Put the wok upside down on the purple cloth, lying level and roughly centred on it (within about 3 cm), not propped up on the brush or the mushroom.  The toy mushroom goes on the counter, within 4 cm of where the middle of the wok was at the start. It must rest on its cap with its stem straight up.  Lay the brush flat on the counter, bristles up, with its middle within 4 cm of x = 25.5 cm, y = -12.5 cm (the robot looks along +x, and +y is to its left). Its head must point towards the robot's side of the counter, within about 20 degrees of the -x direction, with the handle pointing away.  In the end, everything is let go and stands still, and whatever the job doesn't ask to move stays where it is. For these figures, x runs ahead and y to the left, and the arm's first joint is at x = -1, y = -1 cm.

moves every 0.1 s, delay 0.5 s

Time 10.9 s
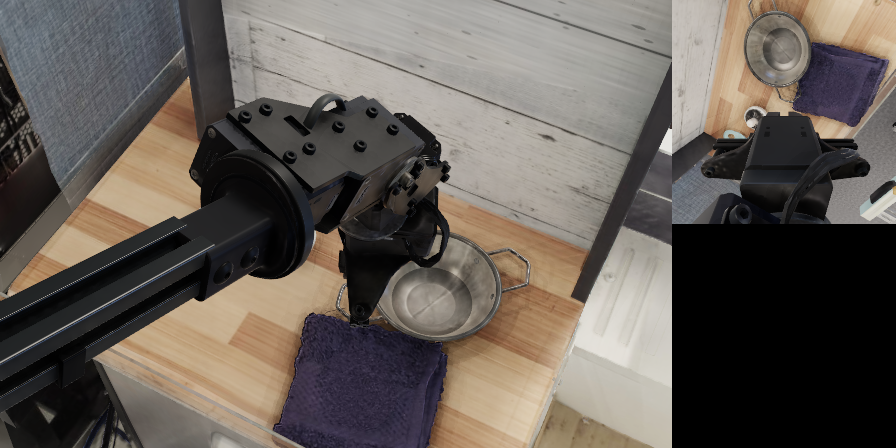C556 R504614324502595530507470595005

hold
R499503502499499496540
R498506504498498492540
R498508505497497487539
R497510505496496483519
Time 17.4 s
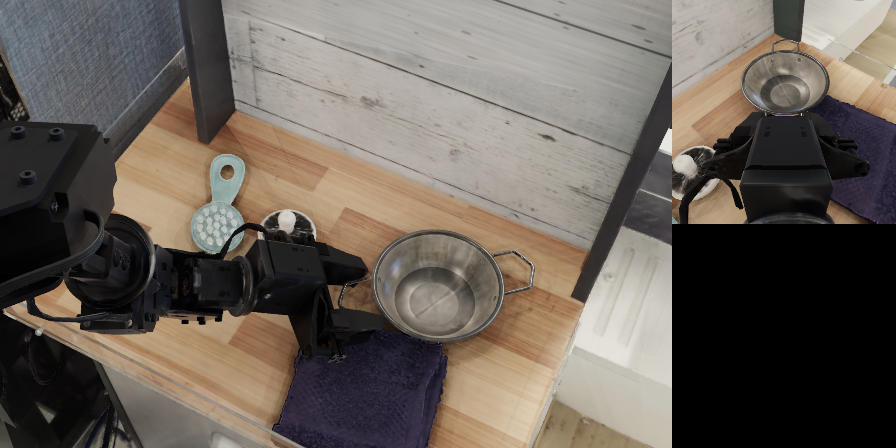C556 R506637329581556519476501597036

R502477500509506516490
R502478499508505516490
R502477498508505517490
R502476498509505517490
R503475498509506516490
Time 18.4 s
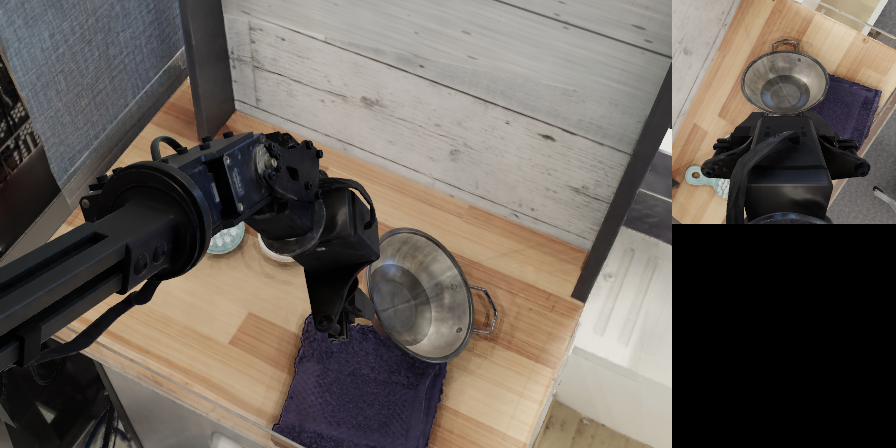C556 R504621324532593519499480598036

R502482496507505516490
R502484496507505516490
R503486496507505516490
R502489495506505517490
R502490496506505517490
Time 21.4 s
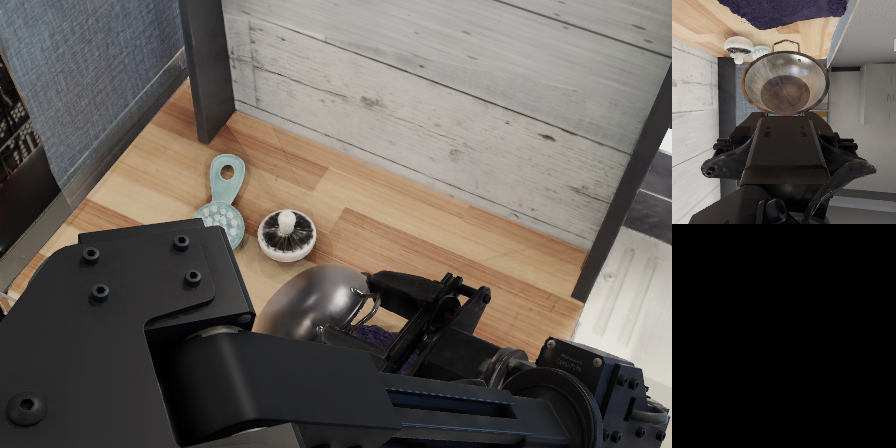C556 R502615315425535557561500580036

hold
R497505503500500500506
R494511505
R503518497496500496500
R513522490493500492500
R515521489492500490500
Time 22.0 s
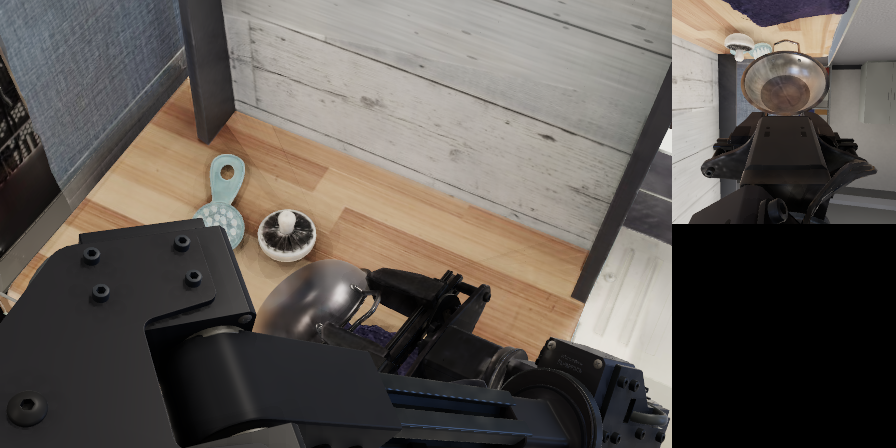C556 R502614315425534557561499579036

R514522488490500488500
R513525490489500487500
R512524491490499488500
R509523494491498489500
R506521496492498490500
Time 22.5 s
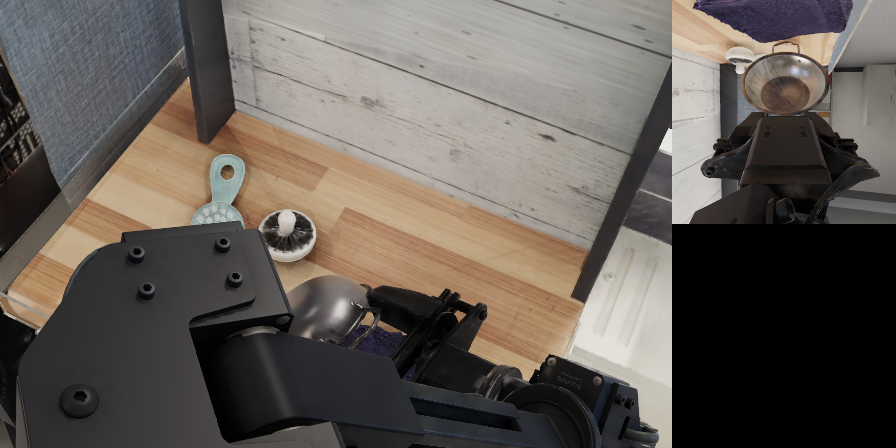C556 R504620313428538557562499578037

R504516498494498492500
R503514498494498493500
R503512498494498493500
R502511498494498493500
R502510498495499494500
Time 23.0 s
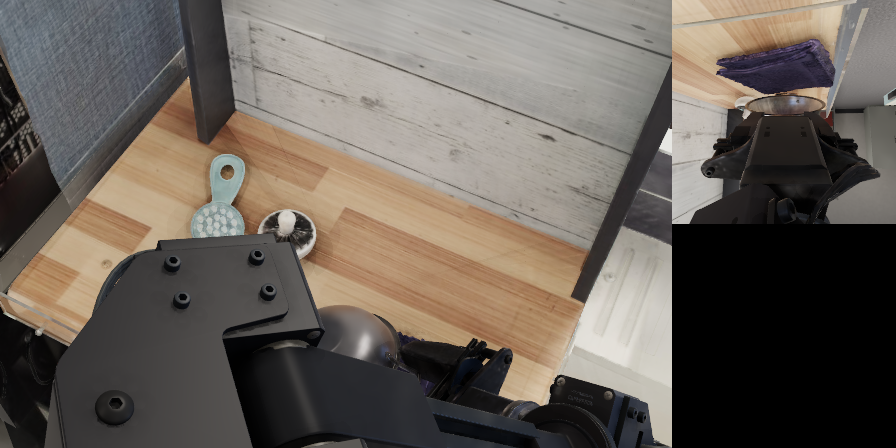C556 R509631309438559551563499577037

R502507498496499496500
R502506497497499498500
R503508496
R503507496498500498500
R502506497
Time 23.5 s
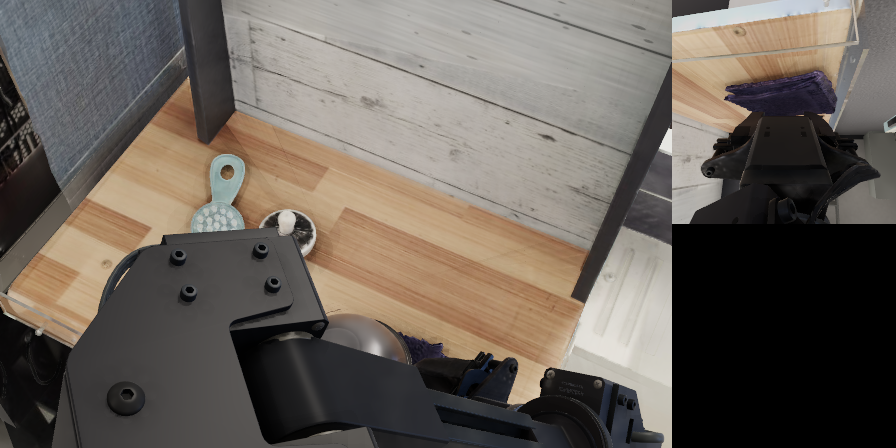C556 R511636309444568547562497578037

R502504499
R502503499
R501503498
R501504498
R501503499
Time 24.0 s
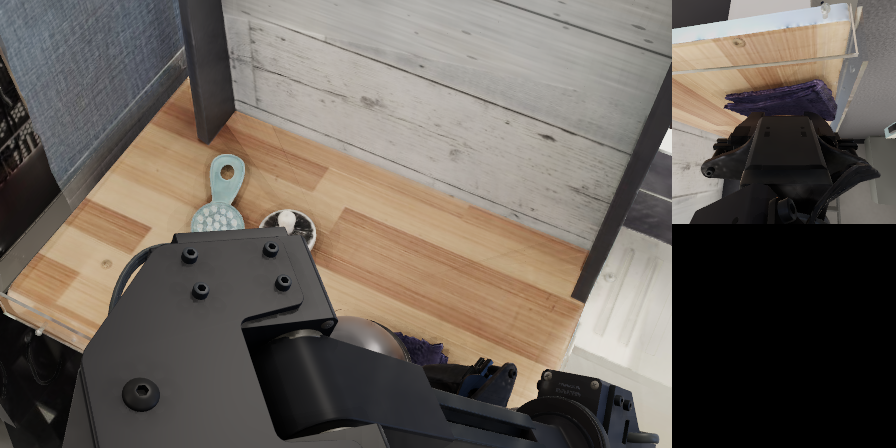C556 R511637309444569546563498578036

R501502499
hold
hold
hold
hold
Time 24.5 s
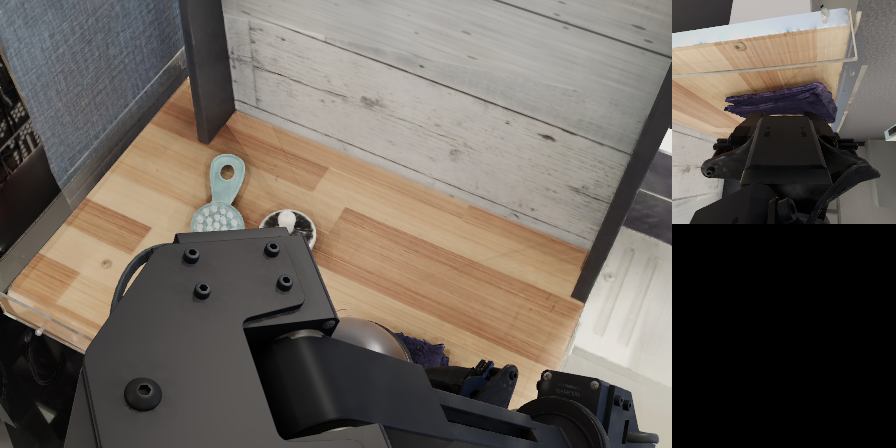C556 R511638309445570546563498578036

R500500500500500500514
R500500500500500500512
R499499501501500501506
hold
hold
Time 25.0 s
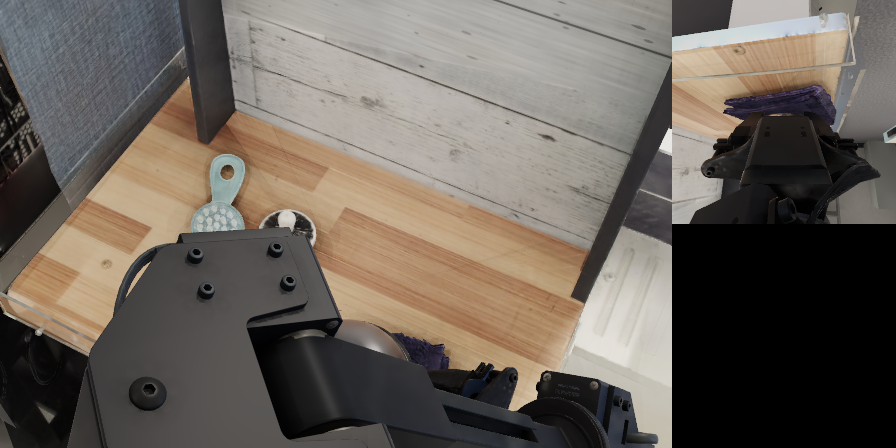C556 R511638308445570545562498578036

hold
R500491501499499499500
R500482501499498498500
R497477508496495492500
R494473516492493488500
R488480526492491485495
R485490532493490484495
R482495533493490484493
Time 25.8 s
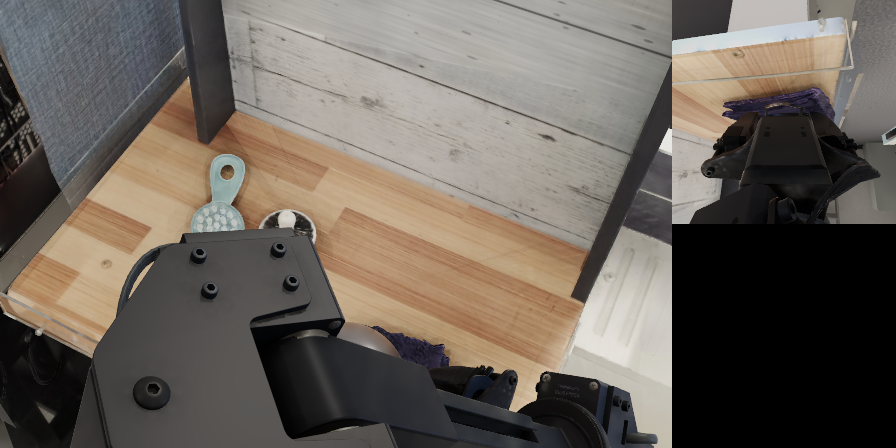C556 R511638308444571543561500579047

R482496534493490485493
R483495534494490485494
R483495534495490484500
R482496534495490484500
R482496532495491486500
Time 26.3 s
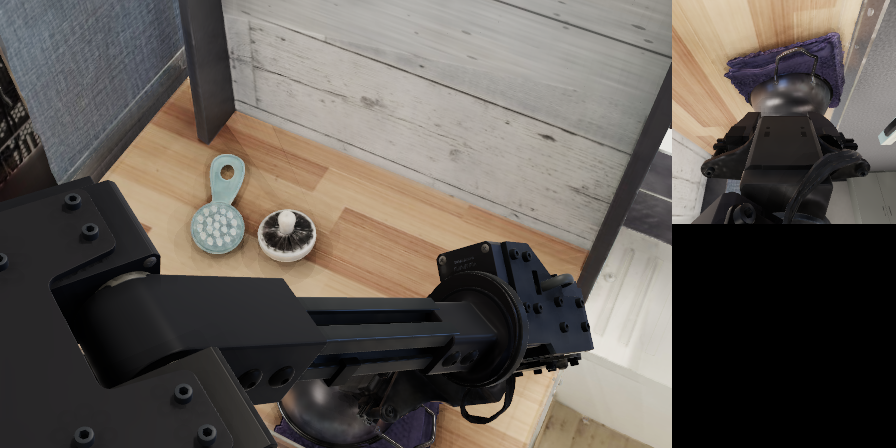C556 R504632318456587524552503585041

R487496522498494491500
R489497518499494492500
R491499517498495492500
R493499517498496493500
R491499515498496494500
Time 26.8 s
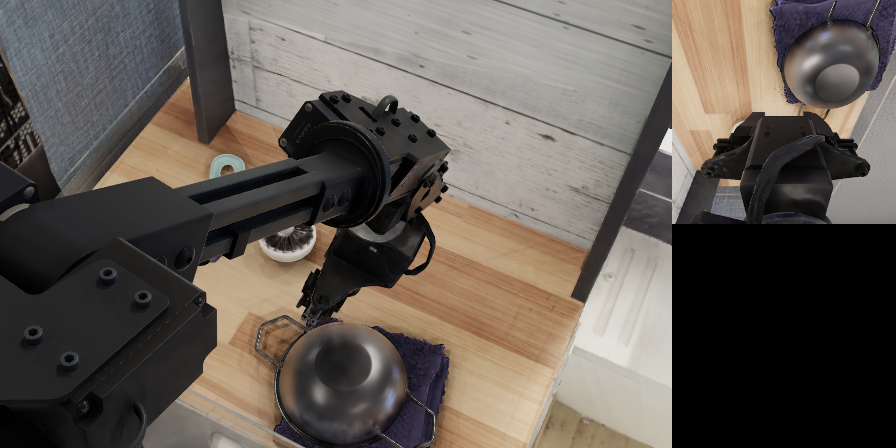C556 R497631333479598507540502592036

R495500510499497496500
R496500508499498497500
R497499508499499496500
R495499508499498496500
R495499508499498497500
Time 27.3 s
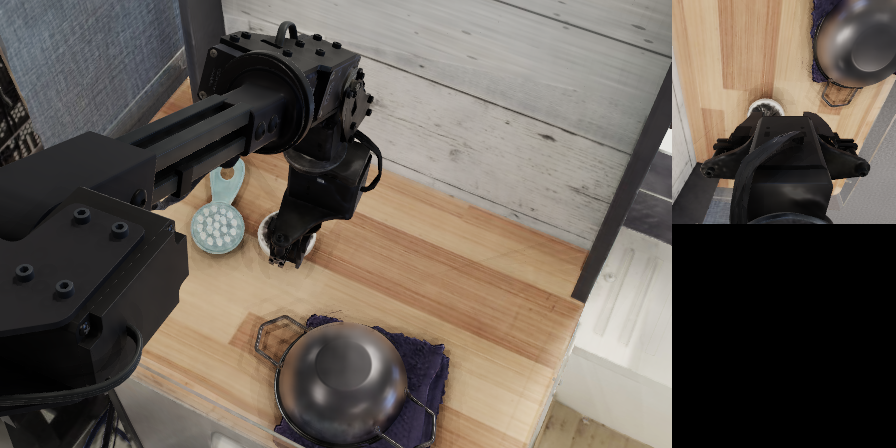C556 R493630340490599504534500594036

R496499508499498497500
R497499506499499497500
R497499504
R498499502
hold
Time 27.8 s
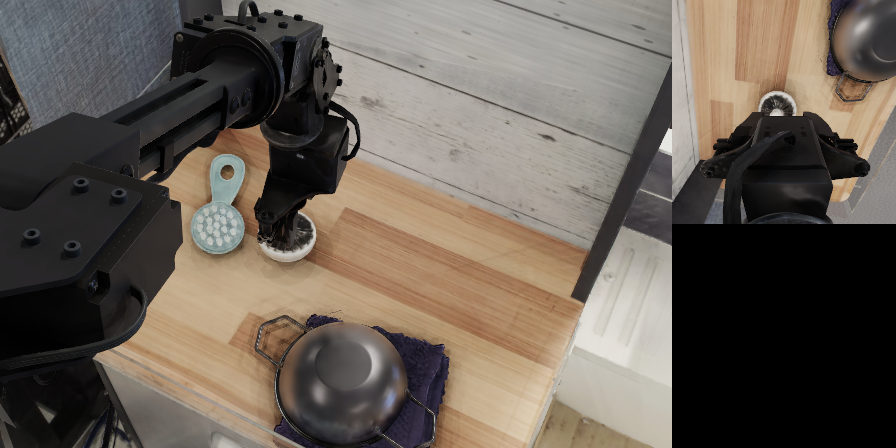C556 R491630344497600502531499595036

hold
hold
hold
hold
hold
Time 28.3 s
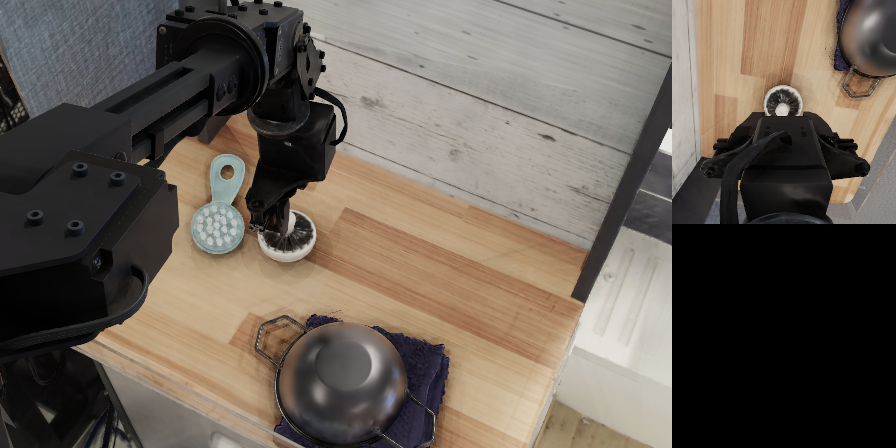C556 R490630346500600502530499595036

hold
R501506500
R501511500
R500511499
R500510499
R500510499
R500509499
R500510498
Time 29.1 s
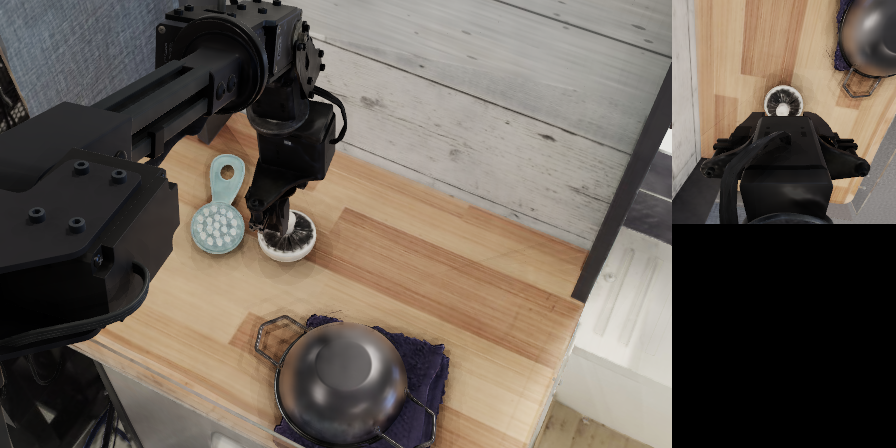C556 R490631346500600501530500595036

R500507497
R499506498
R499507498
R500506498500500500494
R500504498500500500494
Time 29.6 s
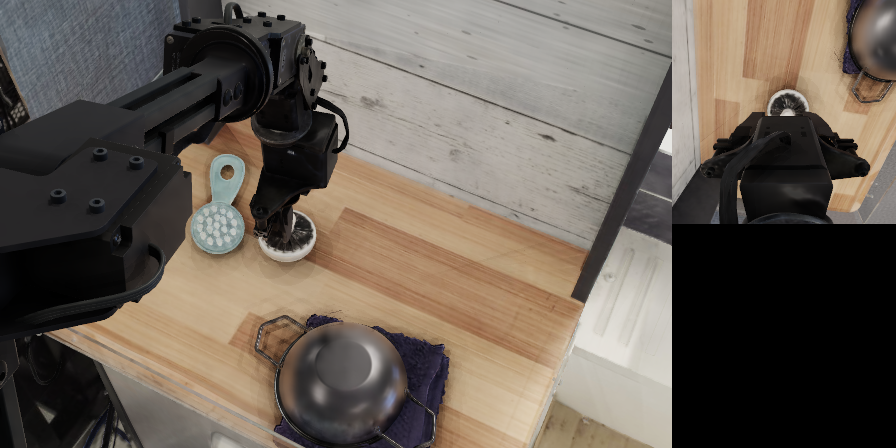C556 R491635347500600502530498595036

R499503498500500500488
R499503498499500500488
R500502498499500500488
R499502498500500500489
R499501498500500500491
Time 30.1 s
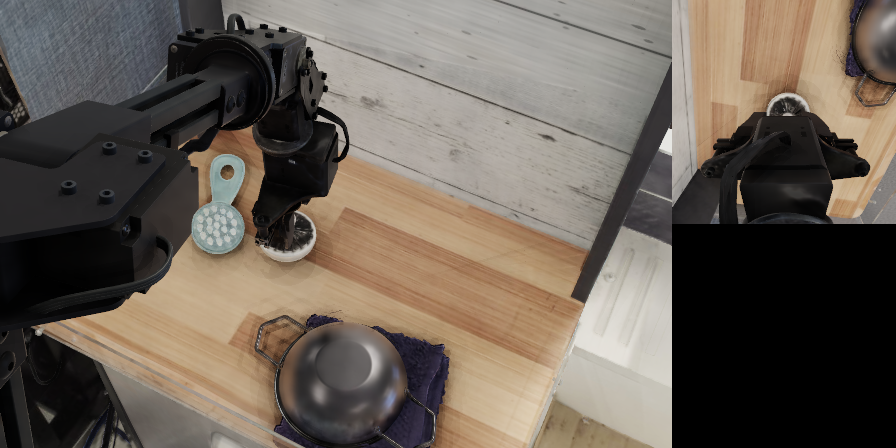C556 R491636347500600502530498595030

R499501499500500500492
R499500499500500500493
R500500499500500500494
R500500499500500500495
R500500499500500500495
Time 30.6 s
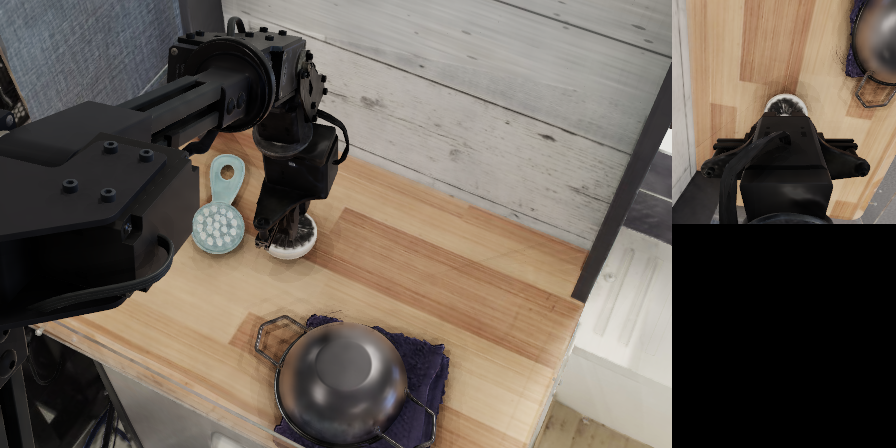C556 R491637347500600502530498595012

R500500500500500500504
hold
hold
hold
R504492498500499500500
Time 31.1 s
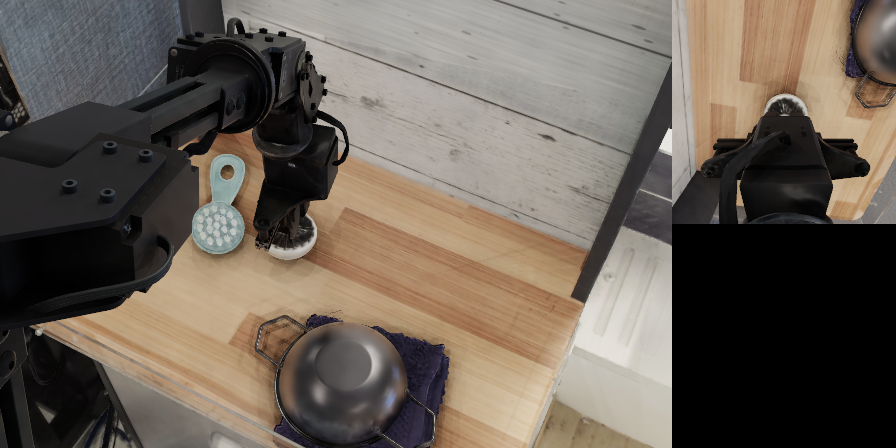C556 R491637347500600502530498595010

R509482497500498500500
R522481495501492500500
R532484493501485500500
R529486495502491500500
R530489495503492500500
R534492494503486500500
R528493496502490499500
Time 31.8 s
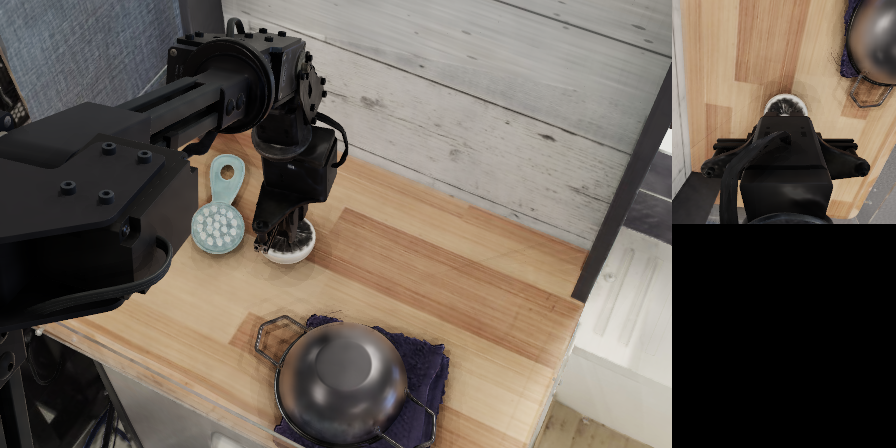C556 R492636344499600498522502597010

R529496494502492499500
R528499494502489500500
R525500496502491500500
R521500497501495500500
R515504498501496500500
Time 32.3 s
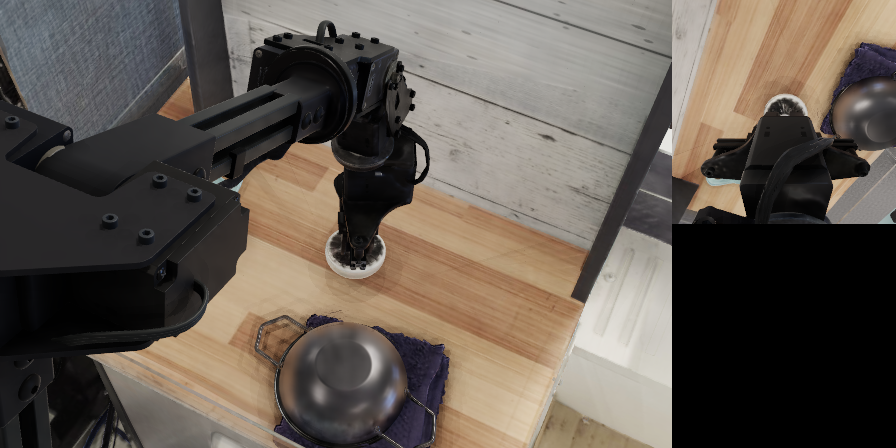C556 R507633340501600499501501600010

R512506499501496500500
R511505499501497500500
R510504500501497501500
R509503501502497500500
R507504502
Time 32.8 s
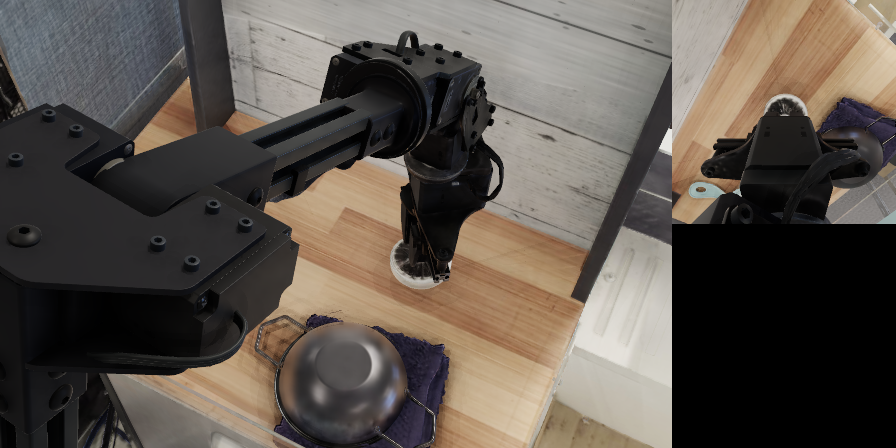C556 R516633337502600500484501599010

R505504502
R503506502
R504504502
R503502502
R503501502
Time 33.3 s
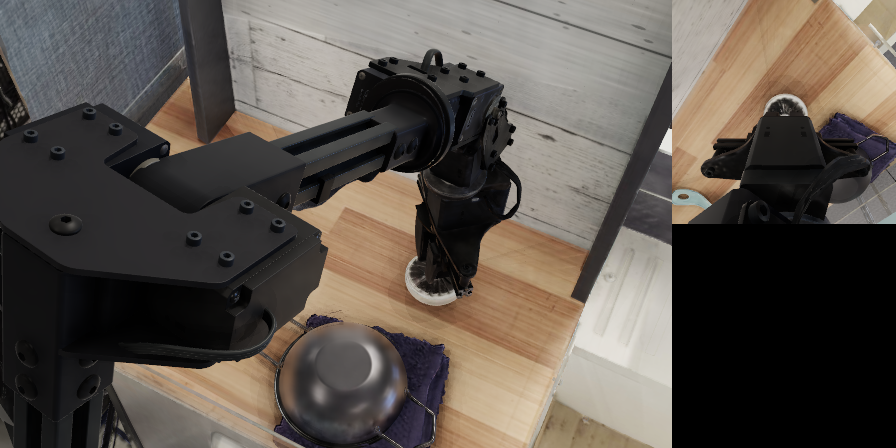C556 R519636336501600498478502598010

R503501501
R503501501
R503501502
R502502501
R502502501
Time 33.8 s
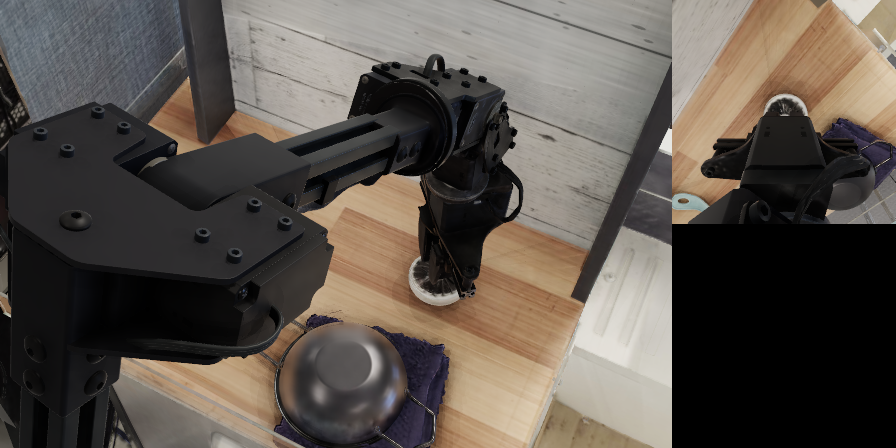C556 R519637337502600499478501598010

hold
hold
hold
hold
R500501499500501500521
R500501500500500500521
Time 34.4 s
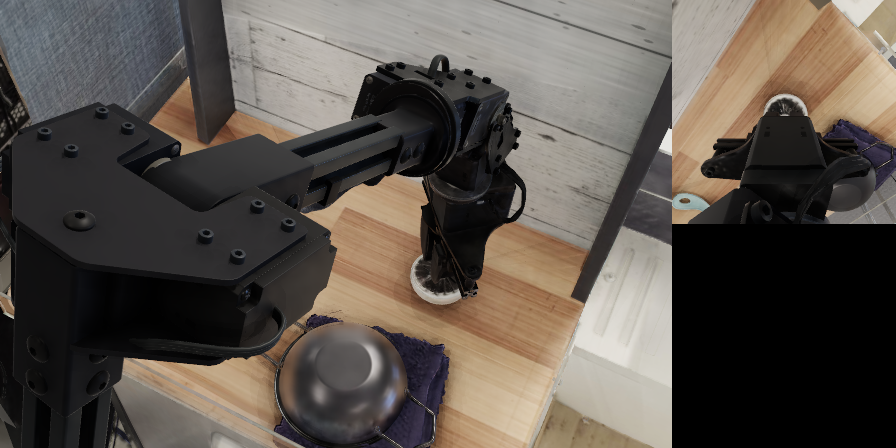C556 R520637337502600500478500598010

R500500500499500501513
R499495500
R500495501
R501496502
R500497501
R497489502501498500500
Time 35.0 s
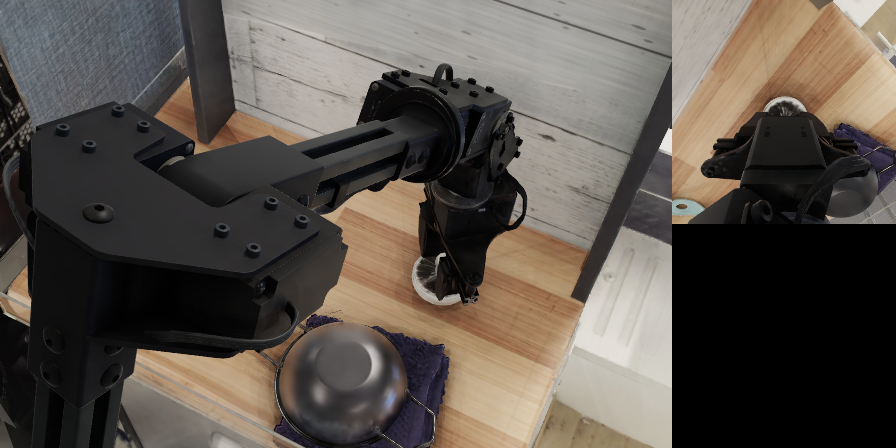C556 R520639337501600499479501598030

R495482504501496499500
R490480506500490500500
R487476509501484499500
R481482512501481499511
R476487513501481499511
R474491514501481500505
R474493513500481500500
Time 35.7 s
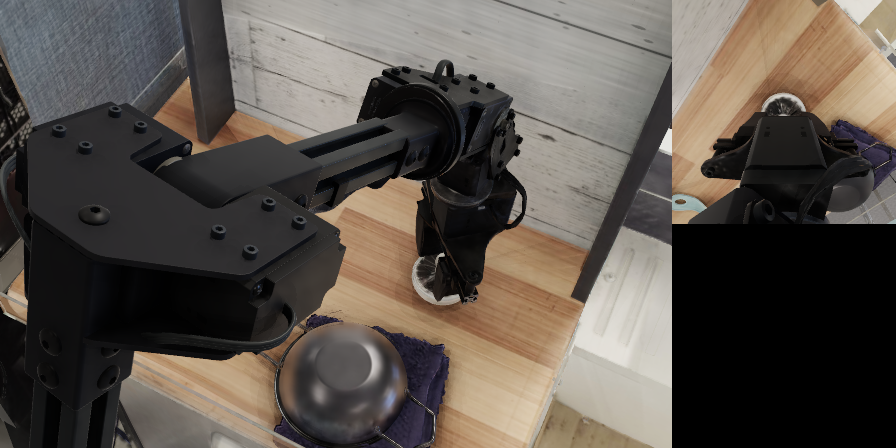C556 R519636336500600498473502596031

R473496513500481500500
R473497513501481500500
R473497513500481500500
R473496513500481499500
R474497513501480499500
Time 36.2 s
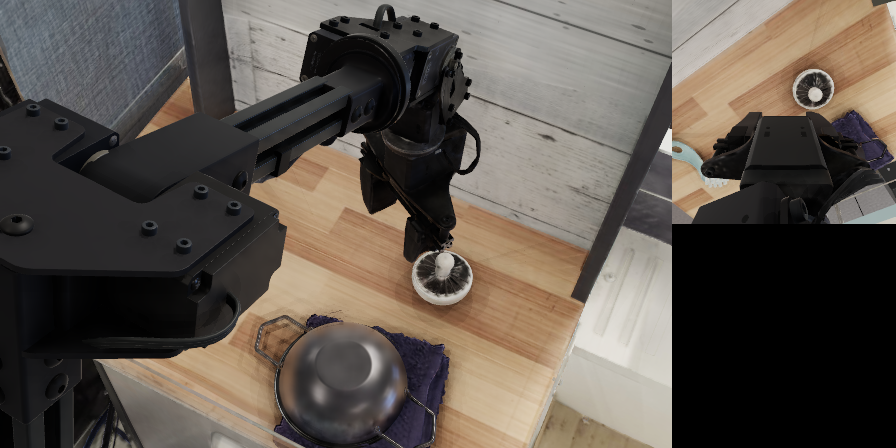C556 R509631342500600499444501583041

R473498513500480500500
R474498513500481500500
R473499513500481500500
R473501512500481500500
R475502511500482500500
